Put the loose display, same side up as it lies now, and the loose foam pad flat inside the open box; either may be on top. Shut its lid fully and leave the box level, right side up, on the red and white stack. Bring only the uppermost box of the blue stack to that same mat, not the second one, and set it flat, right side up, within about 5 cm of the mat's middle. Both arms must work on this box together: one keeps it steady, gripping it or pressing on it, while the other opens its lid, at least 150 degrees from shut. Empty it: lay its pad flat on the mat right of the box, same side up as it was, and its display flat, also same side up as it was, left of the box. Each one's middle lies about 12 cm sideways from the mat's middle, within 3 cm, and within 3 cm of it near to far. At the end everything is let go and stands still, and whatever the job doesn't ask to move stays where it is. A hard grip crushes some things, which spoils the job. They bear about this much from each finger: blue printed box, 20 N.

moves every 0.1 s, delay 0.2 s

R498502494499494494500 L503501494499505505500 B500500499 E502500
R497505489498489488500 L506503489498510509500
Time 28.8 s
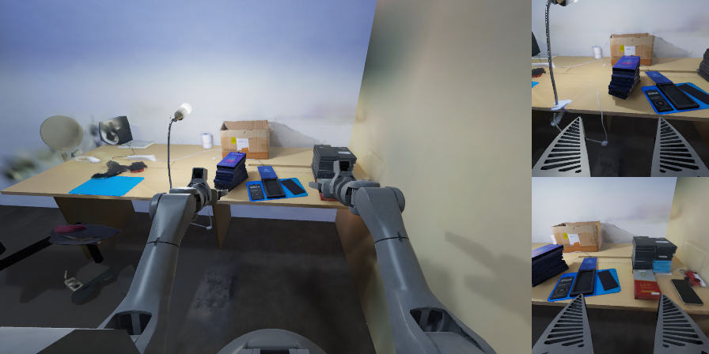C528 R557613443500542591600501499119e547597286 L440621444497545589600502502119e431597287 E500527

R501508485497487485500 L503506485497512512500
R502509485497487485500 L501506485498512512500
R503508485498487484500 L500506485498512512500
R503508485498487484500 L501506485498512513500
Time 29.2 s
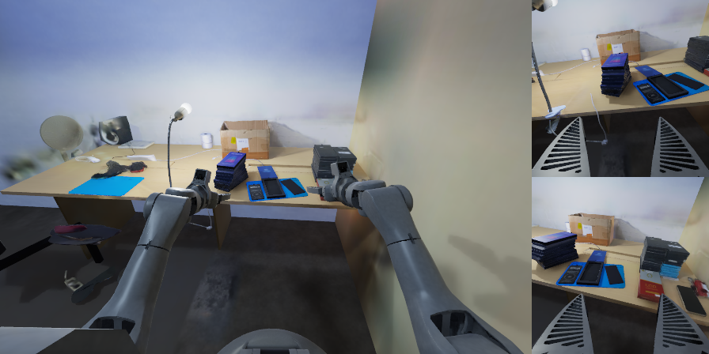C528 R554614439492544589598487515119e557598284 L443622440505547588598513488119e423596285 E500527

R503508485497487484500 L501505485498512513500
R502507485497487484500 L501505485497512512500
R503504487498487485500 L501504486498512512500
R503503488498487485500 L501503486498511513500
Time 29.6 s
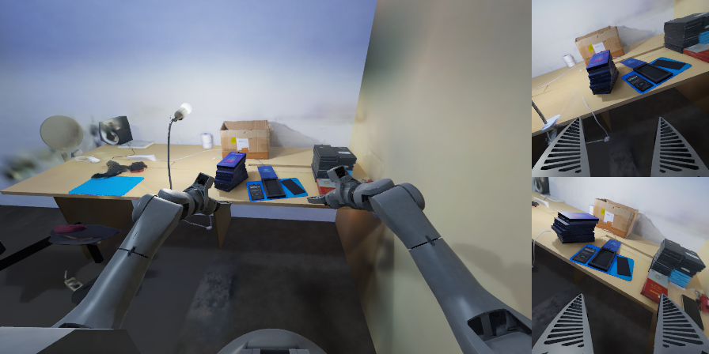C528 R552618432485551585588469535119e572597282 L446624434513550585591528470119e412592283 E500527

R502502488499487485500 L503503486498512513500
R502501488499487484500 L502502487498512512500
R501502488499486484500 L501500488499512512500
R501501489499486485500 L503500488499512512500
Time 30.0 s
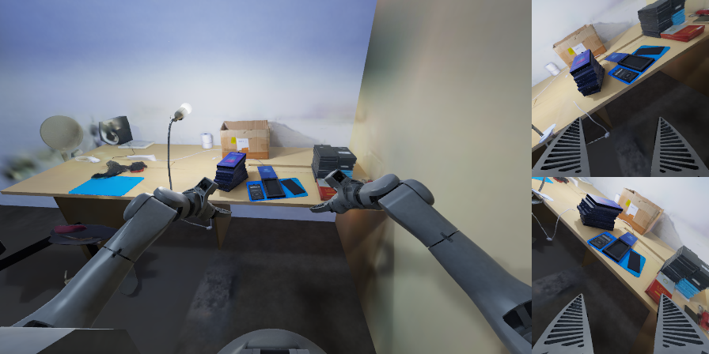C528 R551621426480558579572454552119e585593282 L448627427518556581579541454119e402586282 E500527

R501501489499486485500 L504501488499513512500
R501501489499486485500 L504500489499513512500
R501500490499487485500 L503500489499512512500
R500500490499487485500 L503499489499512512500
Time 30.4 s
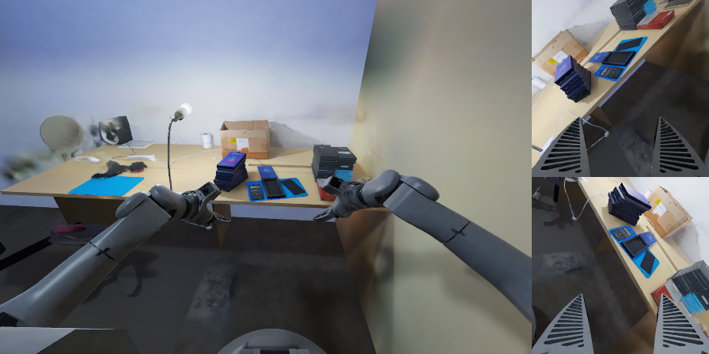C528 R549624420477565572549444566119e596586282 L451629421523561576562551440119e394579283 E500527

R498500488499485487500 L504499488499513512500
R498501486499484488500 L503499489499513512500
R498504483498484488492 L504499489499512512500
R497505482498484488492 L504499489499512512500
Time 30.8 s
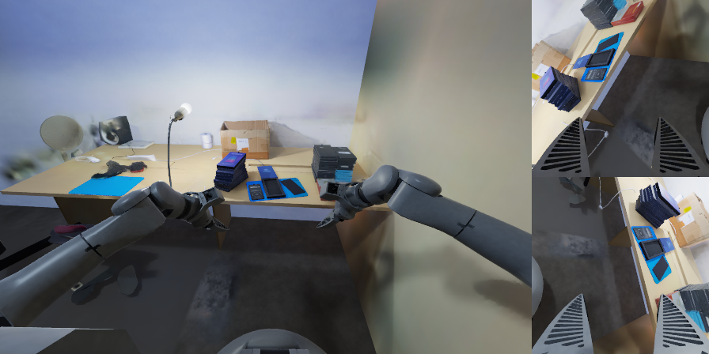C528 R548626414476572565523439576119e603579284 L453631416526567570541558429119e389571285 E500527

R497503484499485489491 L505499488499512510500
R498503486499487491495 L505498488499511508500
R498502489499490493500 L504499490499509507500
R500501495500494496500 L502499495500505504500
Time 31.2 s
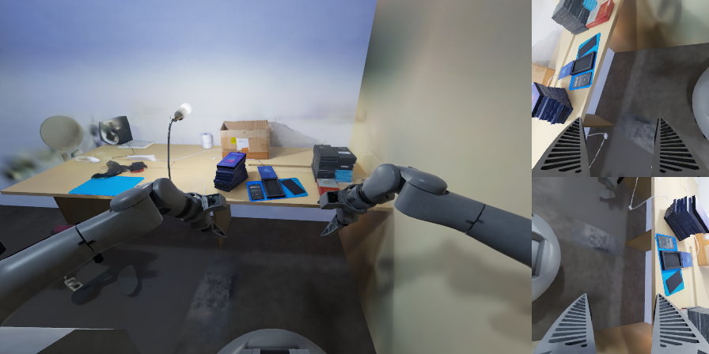C528 R546629406474578557497441581106e607574284 L455632410527573563520560423119e386564286 E500527

R499500496500495496495 L502498496500504503492
R499502494499495496495 L503500494500505503492
R499502494499494496500 L503500494500505503500
R499502495500494496500 L502501495500504504500
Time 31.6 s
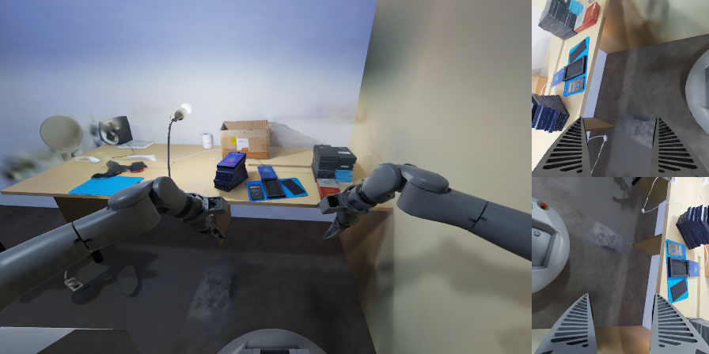C528 R545631403474581553486442581101e609572284 L457632407527575561510560421112e385561287 E500527

R500502495500495496500 L503500495500504504500
R500502494499495496500 L503499495499505503500
R499501496499496497500 L502499496500504502500
hold
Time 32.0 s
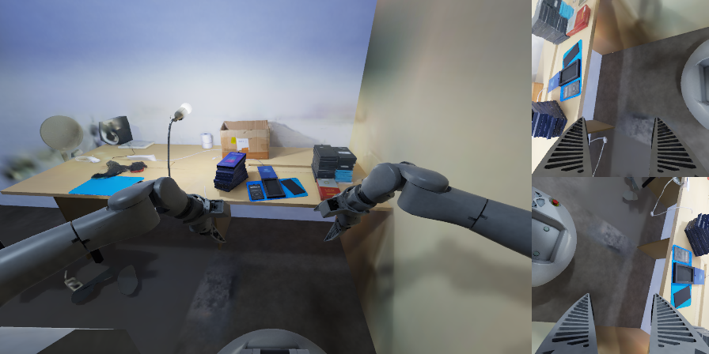C528 R544632401474583550477444580100e609571285 L458633404528576558503560420110e384560287 E500527

hold
hold
hold
hold
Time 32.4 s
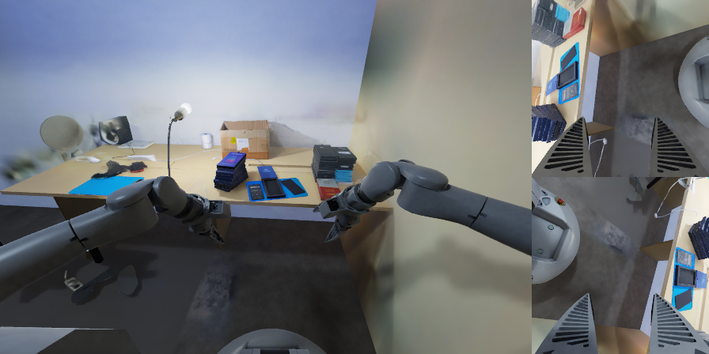C528 R544632400475583549474445580100e609571286 L458633403528577558500560420110e384559287 E500527

hold
R498504491499493495495 L503502492499506504500
R496508483498487491495 L507505484498511508500
R496506481498484490489 L508504481497513510492
R496505482498484489492 L509502482497514509492
R496505483498483490500 L509501483498514509492
R494504484498483491500e502486510 L508502482498514510500
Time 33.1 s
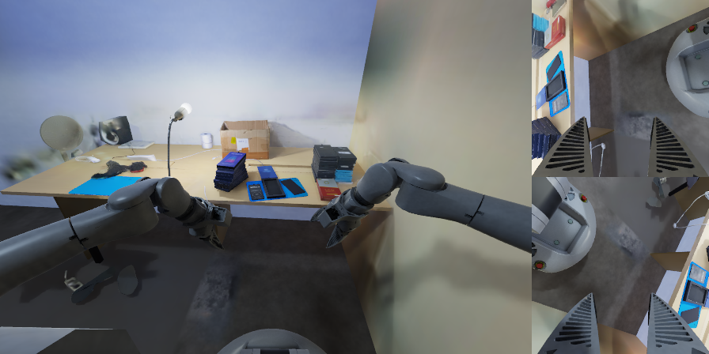C528 R543635393477588542454453575088e610569287 L461636397528581551482557420104e383556288 E500527

R496504486498482492500e503483511 L509502481498514510493
R498498492499482494500 L509501482498513509500
R498500490498482494500 L509502481498514509492
R496503486497482494500 L509503482498514509494e502487512
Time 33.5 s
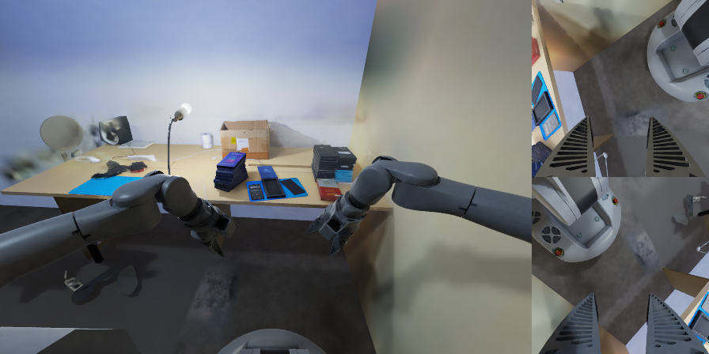C528 R541639386479592533431463562086e610565291 L464638388525587543459550424094e383553291 E500527

R495503487497481494500 L511503481497514509500e503486514
R495503488498481494500e496486514 L508497485497513508500
R495503488498481494500e497484515 L510499482496514507500
R495497493499481495500 L511503479495514507500
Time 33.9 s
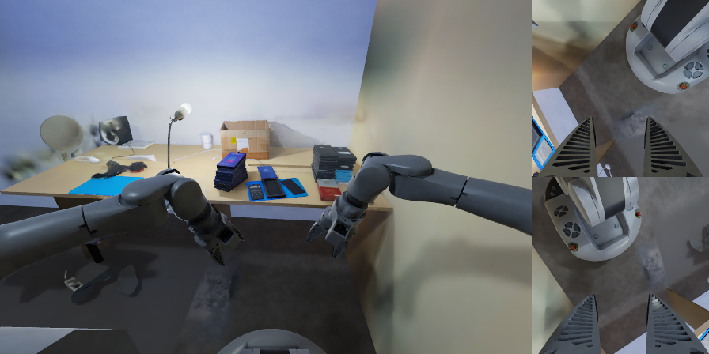C528 R540642379481596522414472543086e608563295 L468641379522591534438540432086e385550295 E500527

R494499491499481495500 L511504479495514507500e509488519
R495503487498481494500 L512503479494514507500e510485521
R495504486497481494500e490487517 L511497485495514507500
R495504488498481494500e490483518 L512500482495514507500
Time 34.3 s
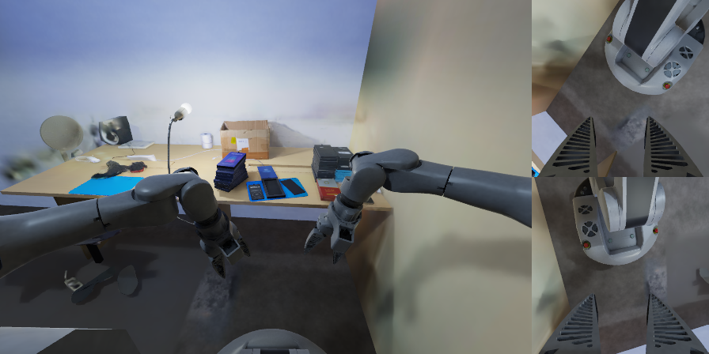C528 R539643374484598514404481518086e605558301 L472644369518596522422527444086e388548301 E500527

R494497493499481495500 L513503477494514507500
R494499491498481495500 L512499481495513507500
R494503489498483494500 L511496488496512506500
R495503490499486495500e489486514 L510496491497511505500
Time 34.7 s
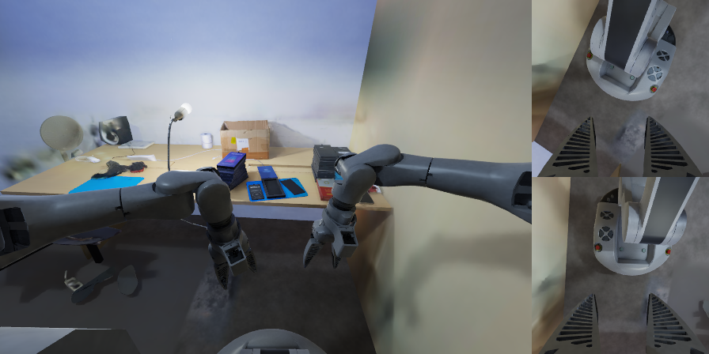C528 R537646368490599506401490492086e601554307 L476648358511599511410514459086e394543309 E500527

R496502492499488497500e493483512 L508497491497509504500
R497495502500493499500 L505496495498505502500
R497497500500495499500 L504497497499504502500
R497501496499494498500 L503501493498504503500e512482511
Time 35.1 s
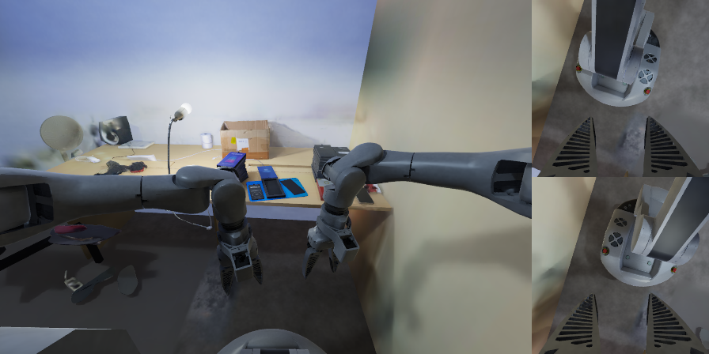C528 R536648364495600502403496474086e597551312 L479648353505600505404506472086e400536317 E500527

R497501495499494498500e495488507 L504500493498504502500e513480512
R498501497500495498500e496486507 L505494501500503501500
R497496503501496499500 L504496499499503502500
R496498500500496499500 L504500494498503502500e513486509
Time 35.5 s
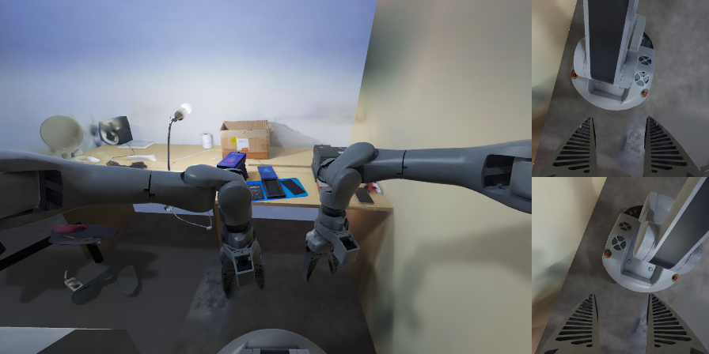C528 R536649362498600500406498467086e595549314 L480649350502600502403503477086e404531320 E500527

R497501496499495499500 L503501493498503502500e514482509
R498501497499497499500 L504495503
Re500492502 L503496504
Re501492501 L501498500
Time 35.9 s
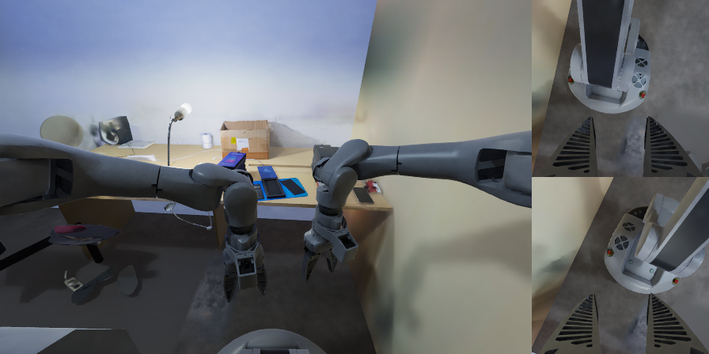C528 R535648362500600500408500461086e593546316 L481649348500600500402500482086e408527323 E500527

R496496503
R497498501
R497500500
R497500500
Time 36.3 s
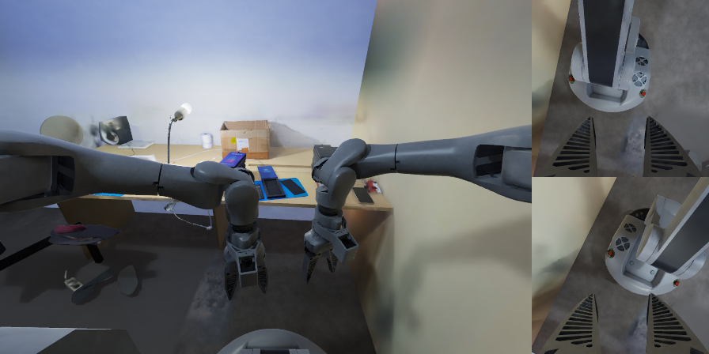C528 R536648362501600500408501460086e593545317 L481649348499600500402500482086e409526323 E500527

R498500499
hold
hold
hold
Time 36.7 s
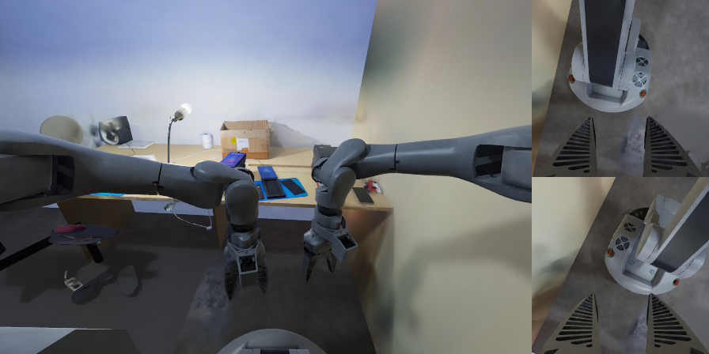C528 R535648362500600500408500461086e593545317 L482648348500600500402500482086e409526323 E500529

hold
E500603
E500603
E500559
E500515
hold
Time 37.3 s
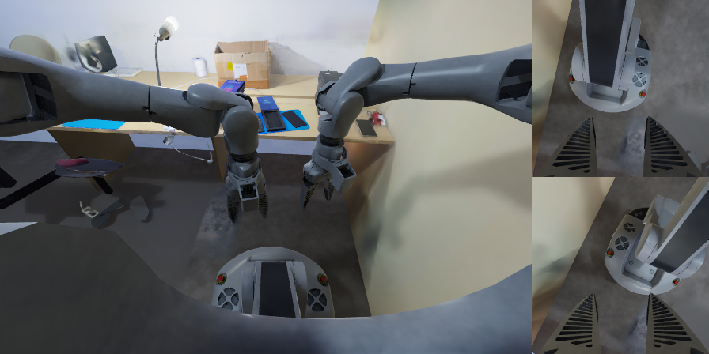C545 R540639359500600500409500459086e599535315 L487639345500600500402500479086e414517318 E500545

hold
B505500500
B510500500
B515500500
B519500500
B520500500
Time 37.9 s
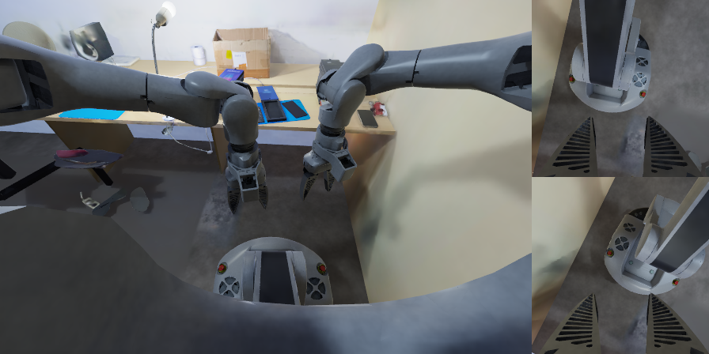C547 R541639362500600500409500459086e599536318 L487639347500600500402500480086e415517321 E500547

B521500500
B521500500
B521500500
B521500500
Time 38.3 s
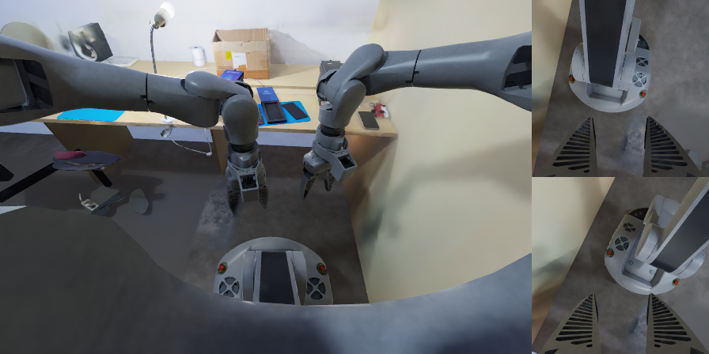C547 R539640359500600500409500459086e598536315 L486640345500600500402500480086e414518318 E500547

B521500500
B521500500
B521500500
B521500500
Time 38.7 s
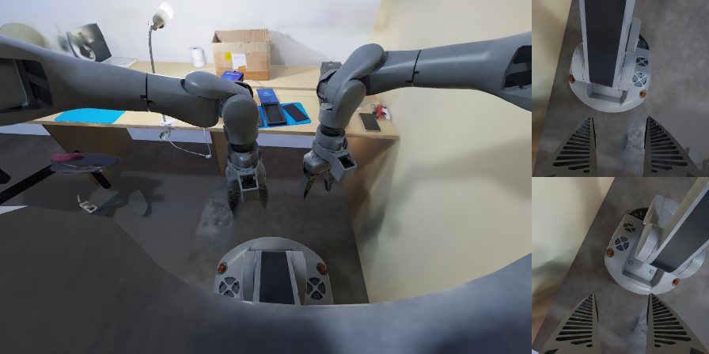C547 R541638363500600500409500458086e600534319 L488638348500600500402500479086e415516321 E500547

B521500500
B522500500
B522500500
B522500500
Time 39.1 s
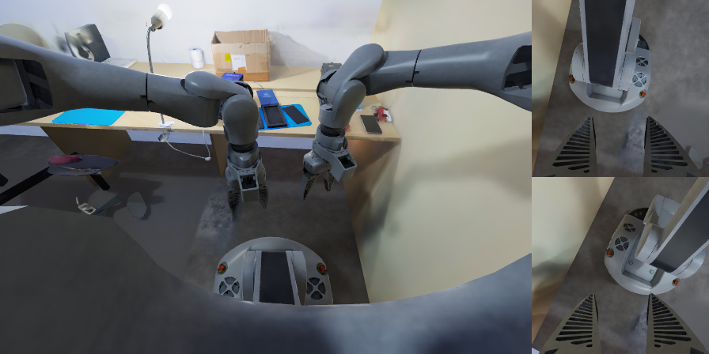C547 R543640361500600500409500458086e602536318 L489640346500600500402500478086e417517318 E500547

B522501500
B521501500
B521501500
B521501500
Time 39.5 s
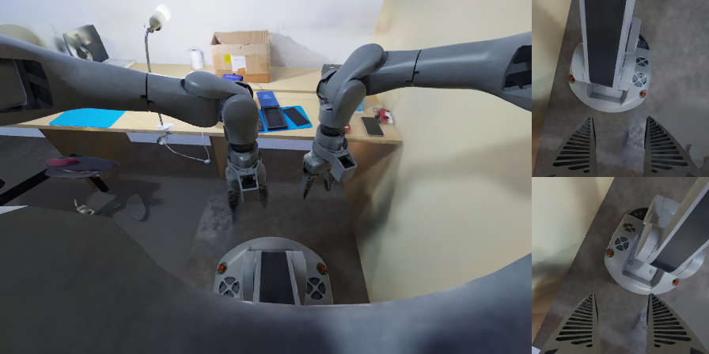C547 R539637360500600500409500459086e598534316 L486638345500600500402500480086e414515319 E500547

B521501500
B521501500
B521501500
B521501500
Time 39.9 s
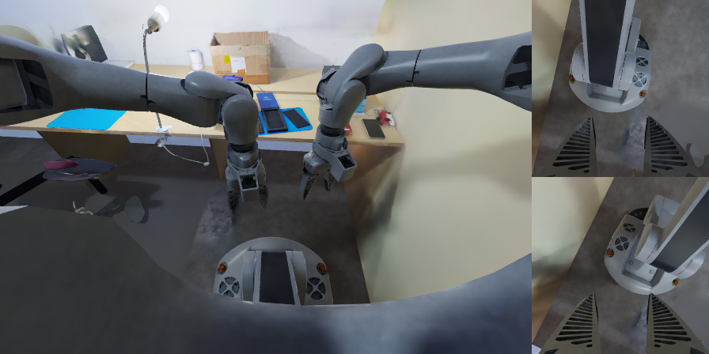C548 R541642360500600500409500459086e599538316 L488642346500600500402500480086e415520320 E500547

B521501500
B521501500
B521501500
B521501500
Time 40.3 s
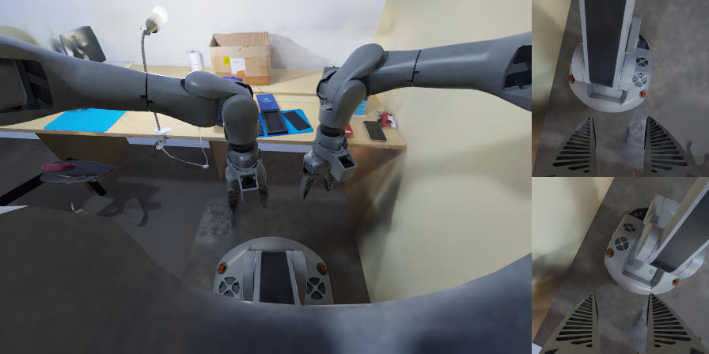C547 R536639355500600500409500459086e595535311 L483639340500600500402500479086e411516314 E500547

B522501500
B522501500
B522501500
B522501500
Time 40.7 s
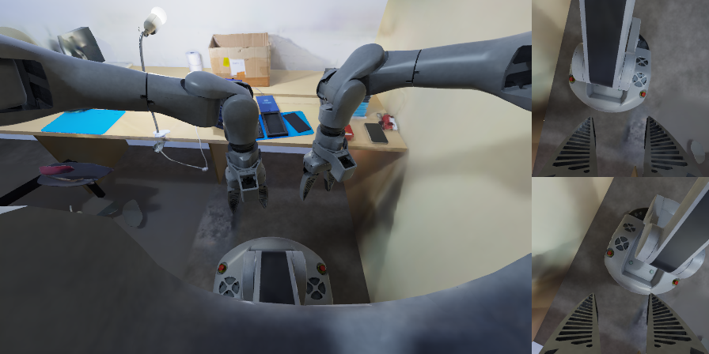C547 R540639361500600500409500459086e598535317 L486639347500600500402500480086e414517321 E500547

B521501500
B521501500
B521501500
B521501500
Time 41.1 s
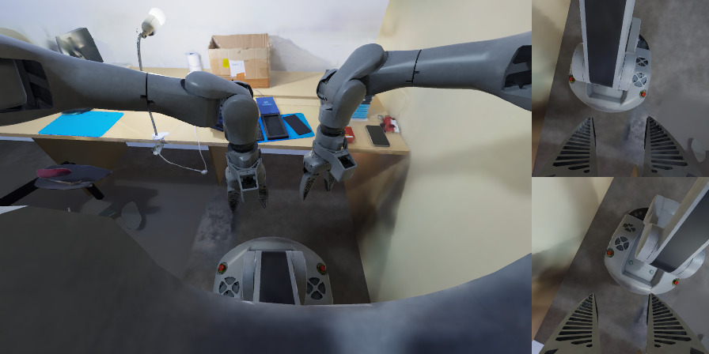C547 R542640360500600500409500459086e600537316 L488640346500600500402500480086e416518319 E500547

B521501500
B521502500
B521502500
B521502500
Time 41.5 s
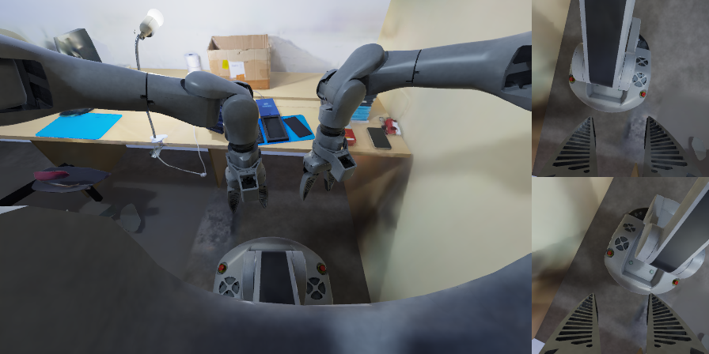C547 R539638359500600500408500460086e598534315 L486638345500600500402500480086e413515319 E500547

B521501500
B521501500
B521501500
B521501500
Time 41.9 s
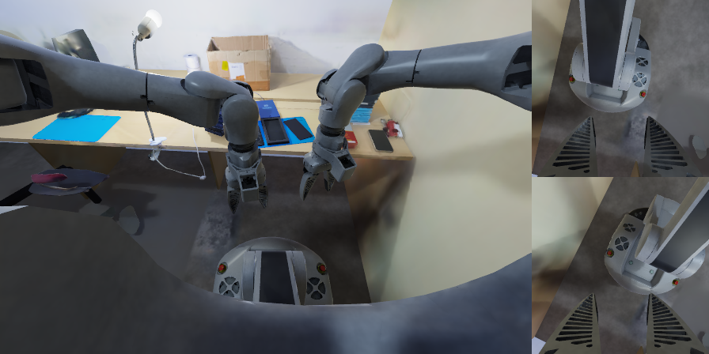C547 R539638360500600500409500458086e598535316 L486639345500600500402500479086e414516318 E500547

B521501500
B521501500
B522501500
B522501500
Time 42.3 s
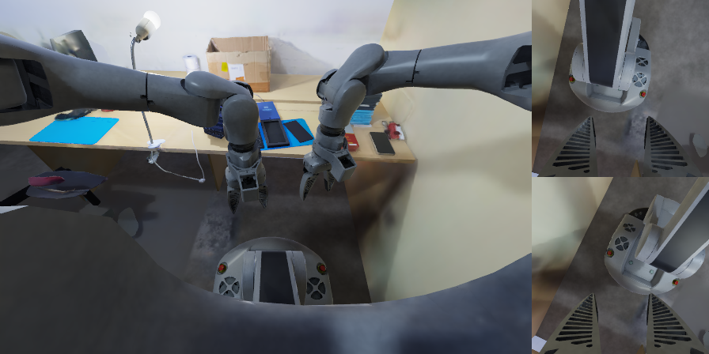C547 R538639359500600500408500460086e596535315 L485639345500600500402500481086e412517320 E500547

B522501500
B521501500
B521501500
B521502500
